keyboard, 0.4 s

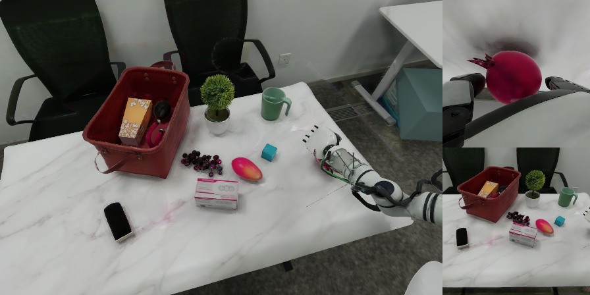R 372 715 495, 51 82 27, -47 0 88, 89, tips 8 32 158, 4 147 168, -5 87 92, -23 87 84, -42 90 82. Camera 764, -1 81 59, 100 1 0

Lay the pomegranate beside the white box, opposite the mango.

> x38 thumb -1 4 1 index -1 -4 0
